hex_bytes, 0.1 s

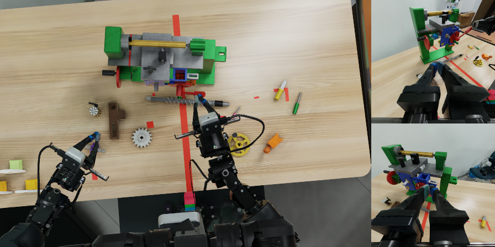R 30 1224 168, -30 19 94, 95 2 30, 0. L -225 1244 73, 49 26 83, 86 1 -51, 0. Camera 1470, 0 100 8, 100 0 0

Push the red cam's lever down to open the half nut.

7FC8048238028027F8FFF800800800800800800FFF
